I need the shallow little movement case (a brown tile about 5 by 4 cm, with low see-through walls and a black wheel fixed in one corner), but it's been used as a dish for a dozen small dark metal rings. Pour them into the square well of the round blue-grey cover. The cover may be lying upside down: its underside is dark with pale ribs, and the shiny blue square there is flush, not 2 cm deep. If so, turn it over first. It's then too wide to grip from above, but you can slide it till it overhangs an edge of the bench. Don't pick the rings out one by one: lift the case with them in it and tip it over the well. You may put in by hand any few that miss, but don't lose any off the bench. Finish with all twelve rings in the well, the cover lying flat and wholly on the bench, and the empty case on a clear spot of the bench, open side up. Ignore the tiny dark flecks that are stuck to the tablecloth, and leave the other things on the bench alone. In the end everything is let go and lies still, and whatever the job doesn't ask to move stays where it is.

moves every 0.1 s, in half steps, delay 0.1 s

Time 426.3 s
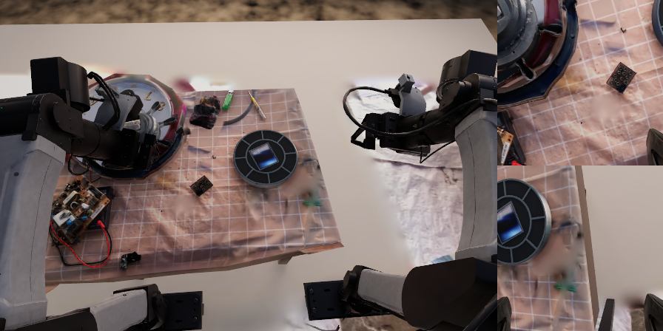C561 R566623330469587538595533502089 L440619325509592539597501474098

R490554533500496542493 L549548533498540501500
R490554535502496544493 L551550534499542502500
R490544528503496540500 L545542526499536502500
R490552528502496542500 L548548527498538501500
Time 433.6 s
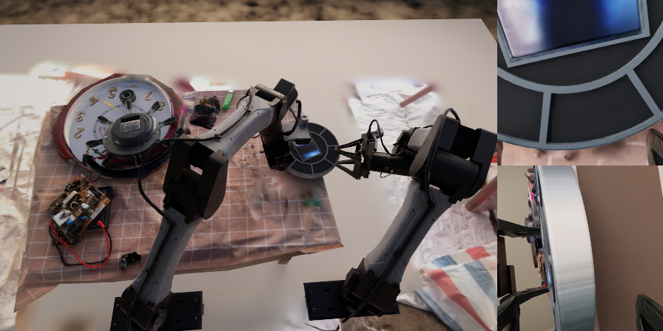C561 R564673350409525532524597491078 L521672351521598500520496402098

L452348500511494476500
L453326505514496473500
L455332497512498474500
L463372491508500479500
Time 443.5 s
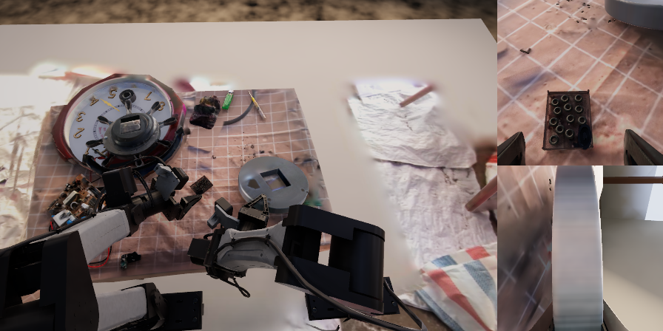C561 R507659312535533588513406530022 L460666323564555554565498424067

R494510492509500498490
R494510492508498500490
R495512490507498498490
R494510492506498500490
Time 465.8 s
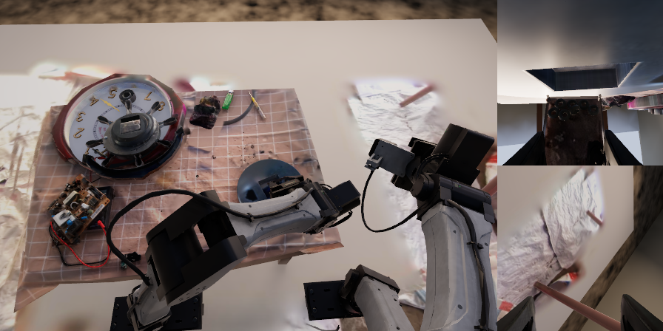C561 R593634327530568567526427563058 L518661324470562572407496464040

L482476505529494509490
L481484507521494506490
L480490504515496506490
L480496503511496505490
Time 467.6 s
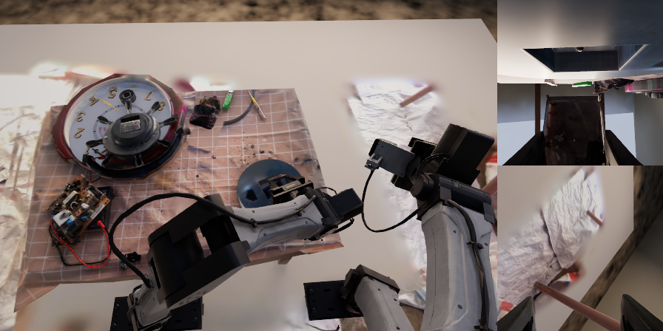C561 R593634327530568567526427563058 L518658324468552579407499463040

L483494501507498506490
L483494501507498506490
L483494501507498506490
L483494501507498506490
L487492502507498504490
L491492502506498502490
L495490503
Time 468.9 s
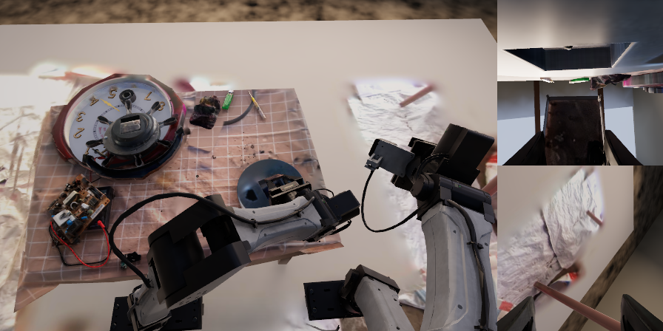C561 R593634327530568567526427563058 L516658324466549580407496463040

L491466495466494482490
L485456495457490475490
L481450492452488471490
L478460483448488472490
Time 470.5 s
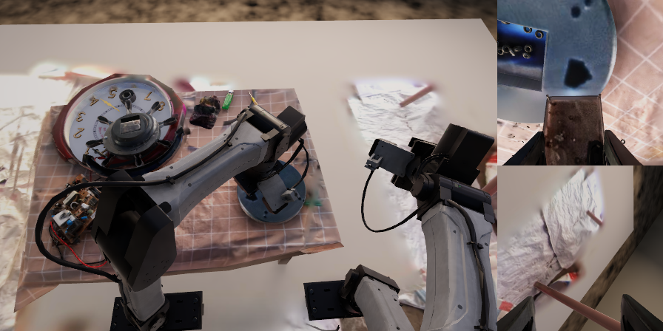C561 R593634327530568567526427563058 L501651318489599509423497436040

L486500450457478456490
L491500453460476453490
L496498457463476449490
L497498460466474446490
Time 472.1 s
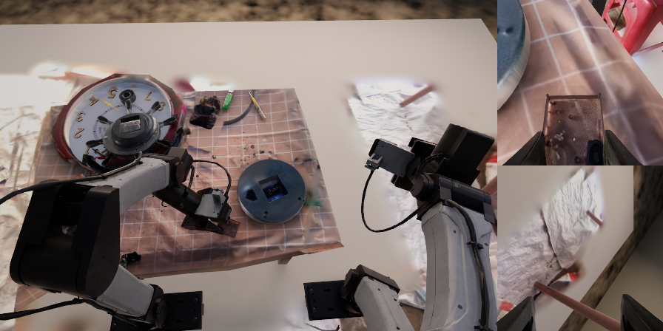C561 R593634327530568567526427563058 L484668296568568473471492405040

L515500505503472447490
L518496510504482457490
L518496516506488466490
L516496515506490473490
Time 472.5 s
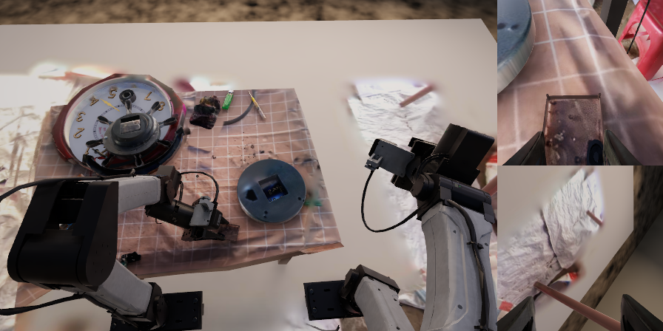C561 R593634327530568567526427563058 L484672294581556482481495402040

L514496510503492476490
L510498507500492479490
L508494509499494481490
L507498506500494485490
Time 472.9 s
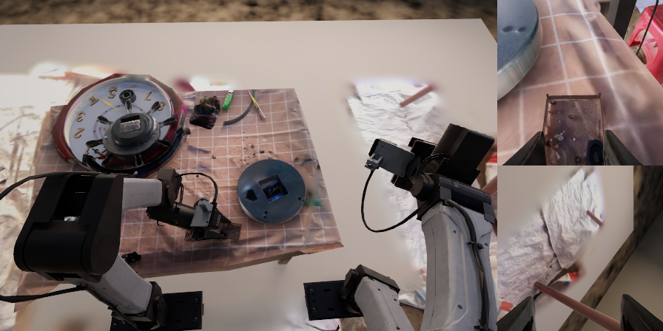C561 R593634327530568567526427563058 L485673295584551484483498402040

L505504506500496487490
L503506503499496489490
L501508502498496491490
L499508502
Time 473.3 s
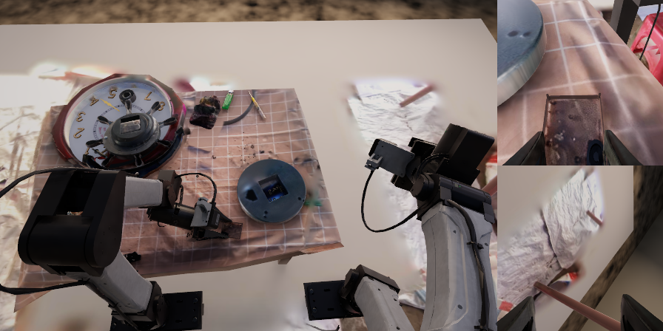C561 R593634327530568567526427563058 L486673296587547485484499401040

L499508502499498498521
L498510501498498499521
L498508501498498499519
L498508499
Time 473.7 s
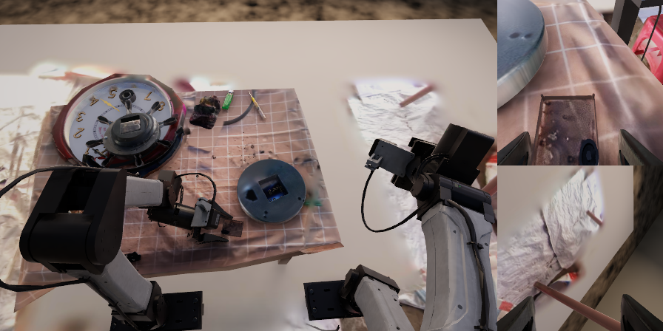C561 R593634327530568567526427563058 L486673296587546486484500401060

L498508499
L498508499
L498508499
L498508499
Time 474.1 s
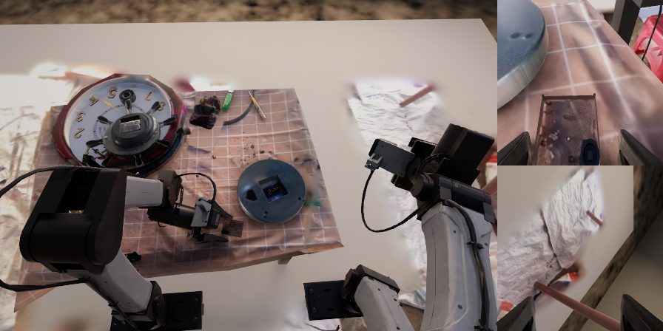C561 R593634327530568567526427563058 L486673296587546486484500401060

L497508497
L497508497
L497508497
L497508497
L497508497
L497508497
L497490497
L497472497
L493450504494494507495
L490426512493488508495
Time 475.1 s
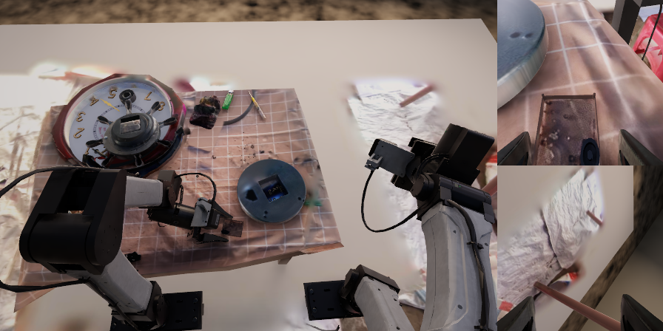C561 R593634327530568567526427563058 L486673296587548486484500401059

L485424531491478516492
L479438542486470521494
L474458546478464527492
L469470547477462529494
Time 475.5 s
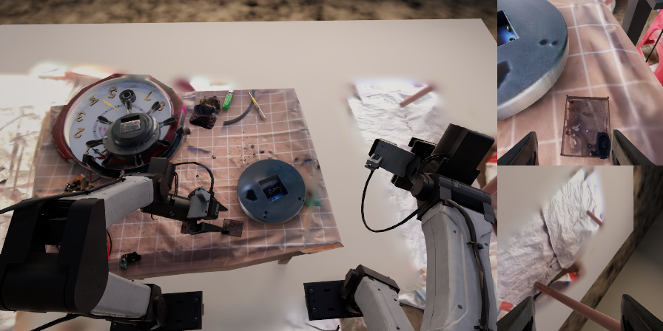C561 R593634327530568567526427563058 L483665301581558493492499400049

L468474551478460531491
L467474555480460532494
L467474557483460530492
L467476557485460531494
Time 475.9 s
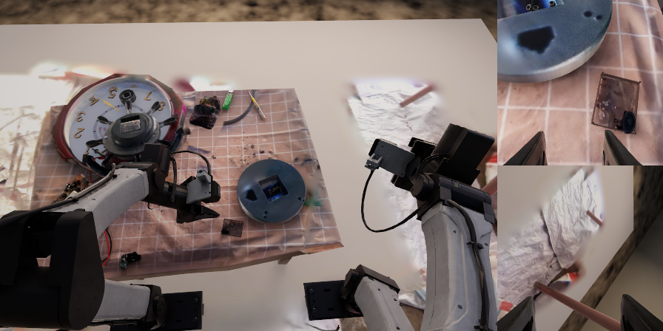C561 R593634327530568567526427563058 L478664309570572500511490401039

L470480554485460531491
L470482554484462533494
L471486554484462533494
L470492554484462533500
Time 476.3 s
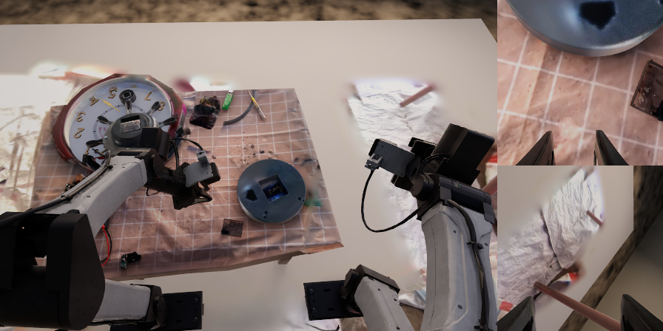C561 R593634327530568567526427563058 L472663318554584508531489406028

L468500551484462533500
L467502549484462533500
L468504551484462533500
L471504548487464531500
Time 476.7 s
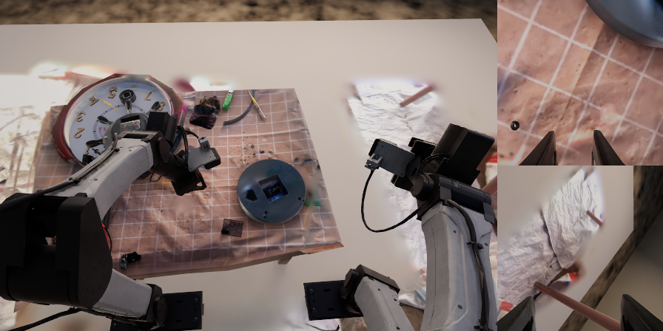C561 R593634327530568567526427563058 L466664326535593509549490413026

L479502536489472522500
L484502527492476519500
L487502521494478515500
L491502522494482513500
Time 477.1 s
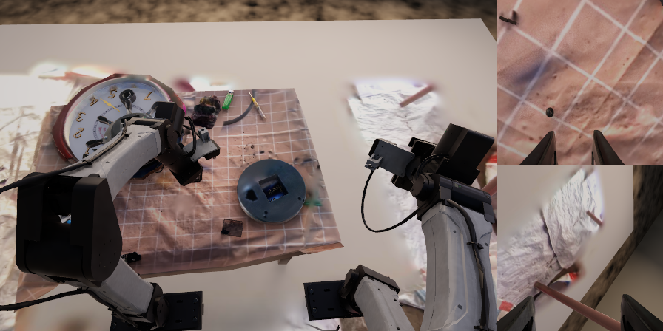C561 R593634327530568567526427563058 L462666332520598508562494421026

L496500522495484511500
L496498520496486507500
L499498518498488508500
L499500516498488508500
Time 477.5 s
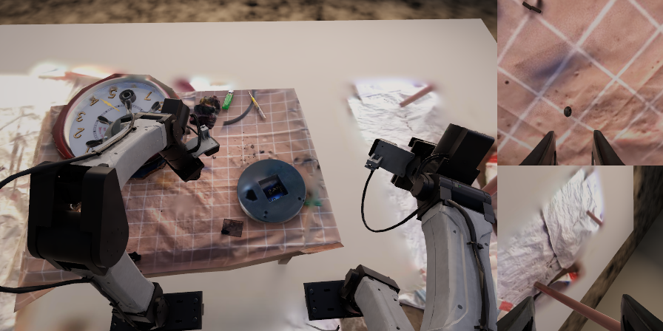C561 R593634327530568567526427563058 L459668335511599506567497426026

L501502517498488508500
L504498514499490504500
L505494512500494500500
L508490509
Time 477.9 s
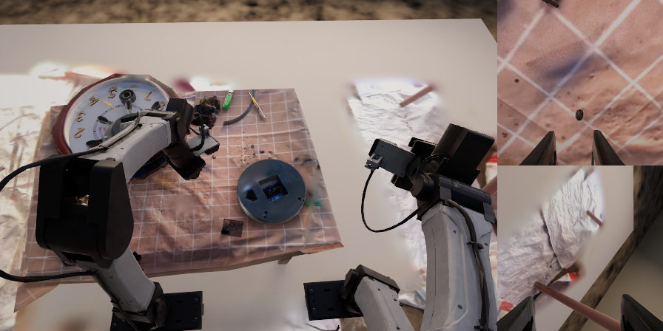C561 R593634327530568567526427563058 L458670336505600505571500429026

L510490509
L512490508500498494500
L512490508500498494500
L512490508500498494500
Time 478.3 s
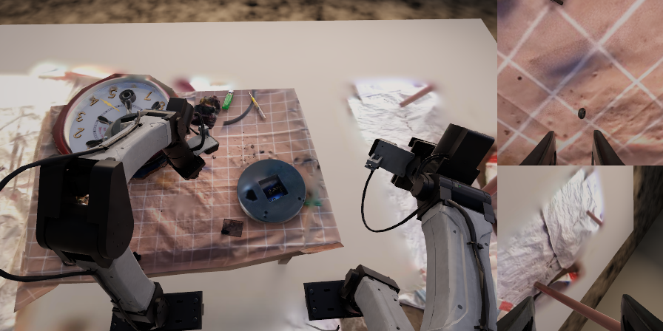C561 R593634327530568567526427563058 L458669336504600505571500430026

L512492508500500494500
L512492508502500494500
L512492508502500494500
L512492508502500494500
L512492508502500494500
L512492508502500494500
L512492508502500494500
L510492507502500494500
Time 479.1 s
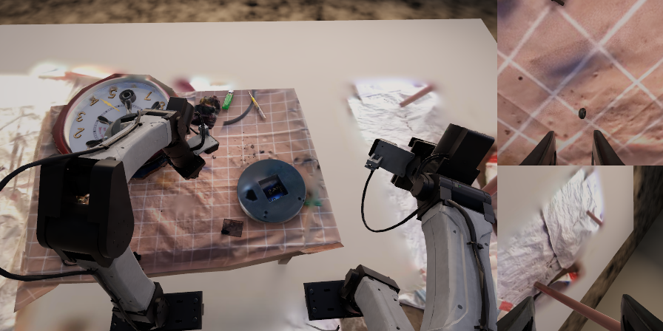C561 R593634327530568567526427563058 L458669336504600505572500430026

L511494505500500494500
L508498500
L507500498
L505500497
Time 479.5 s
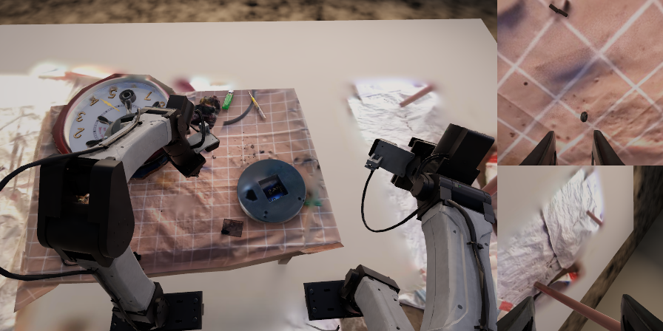C561 R593634327530568567526427563058 L459668337505600506572500430026

L505500497
L505500497
L505500497
L504500499
L504500499
L504500499
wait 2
L504506499
L504510499
L504510499
L505514497
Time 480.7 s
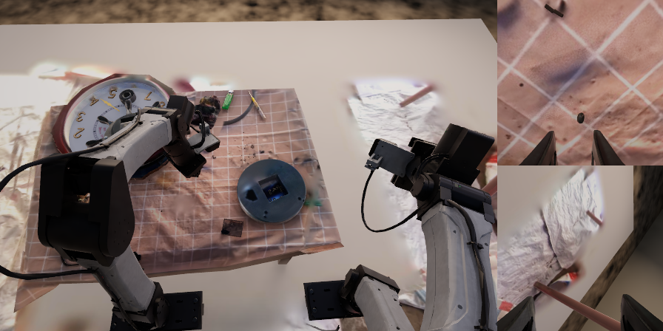C561 R593634327530568567526427563058 L459669337506600505572499430026

L505518497
L506522495
L504528493
L503532490
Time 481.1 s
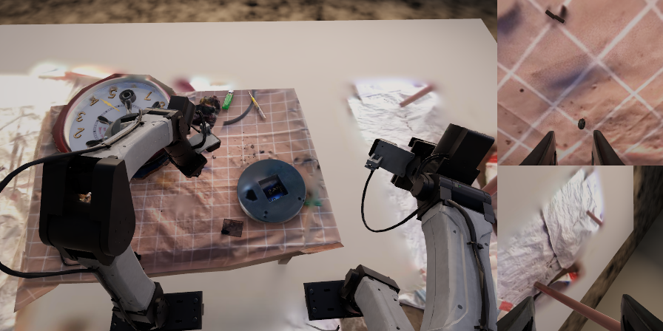C561 R593634327530568567526427563058 L460670338506600505572499430026

L502528492
L502528492
L502526494
L502526494
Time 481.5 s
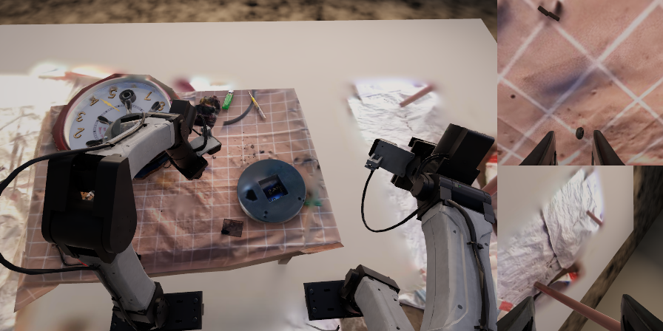C561 R593634327530568567526427563058 L460673337506600505572499430026

L502526494
L502528494
L502526492
L502526492
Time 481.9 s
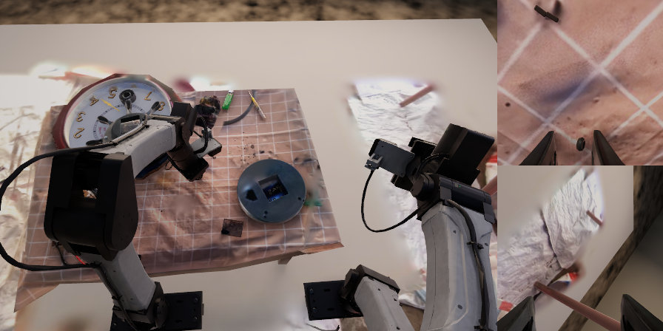C561 R593634327530568567526427563058 L460675337506600505572499430026

L500500500500500500500
L500500500
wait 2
L501500502502500501474
L501500502502500501474
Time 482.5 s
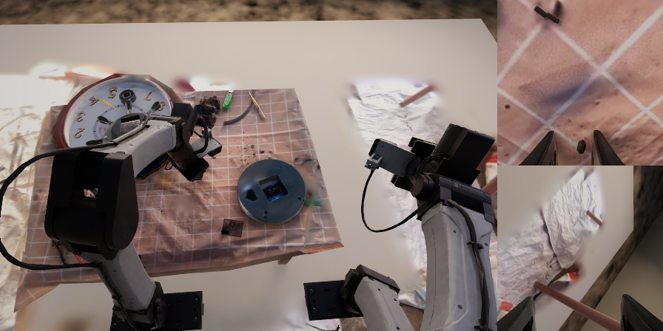C561 R593634327530568567526427563058 L460675338506600505572499430017

L499500502502500501491
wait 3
L508486500
L520470497
L550448492
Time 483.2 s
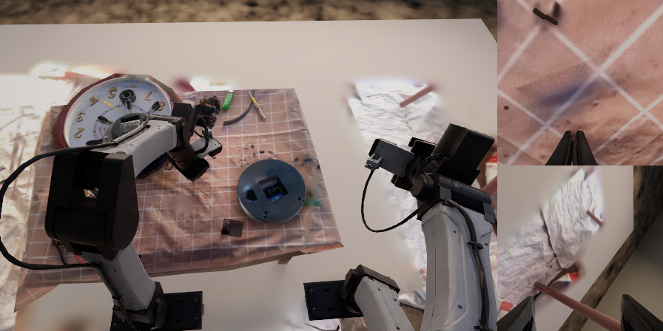C561 R593634327530568567526427563058 L460675337506600505572499430004

L574428489
L586432484
L583440479
L567454478502492501496
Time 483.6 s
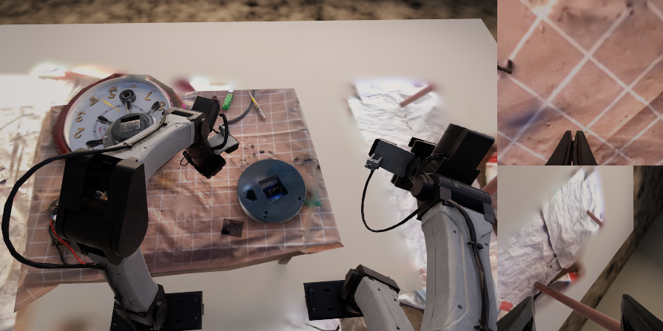C561 R593634327530568567526427563058 L474669336507600505569499428004

L564466479501492502497
L570470483502492501497
L571476486502492501497
L573488484501492502497
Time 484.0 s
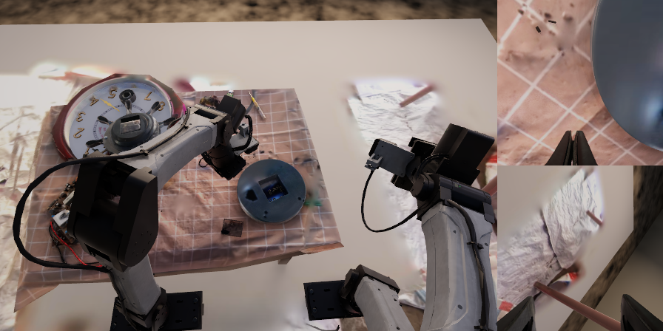C561 R593634327530568567526427563058 L487664333508600506569499428004

L572502484499492504497
L567510484498492506497
L563512485499492504497
L553510491499492504497
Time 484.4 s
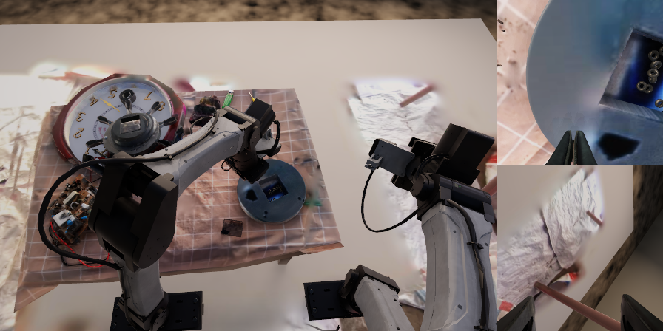C561 R593634327530568567526427563058 L501664330508600506569498428004

L543508494501492504497
L537508496501494504497
L526508495501494504497
L513506498
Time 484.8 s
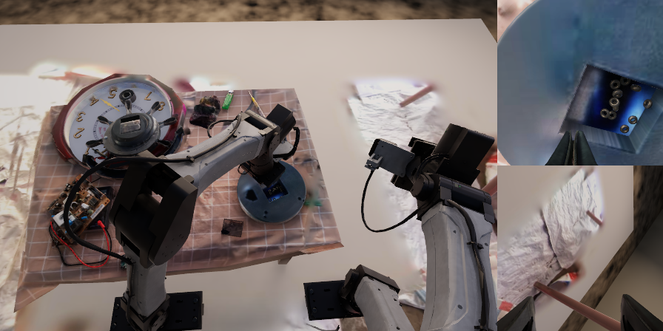C561 R593634327530568567526427563058 L509666328508600505570498429004

L510504501
L508504502
L512506501
L513508500
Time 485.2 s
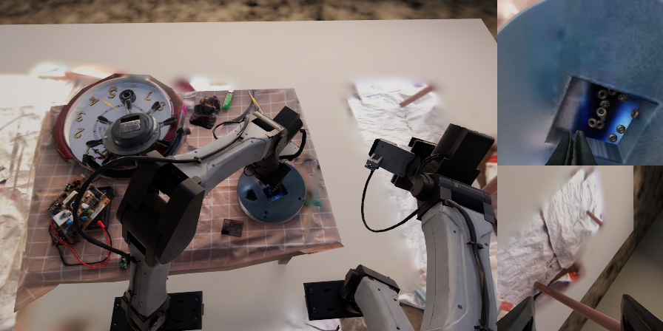C561 R593634327530568567526427563058 L512666328508600505571498430004

L513508500
L512506501
L506504502
L501502504
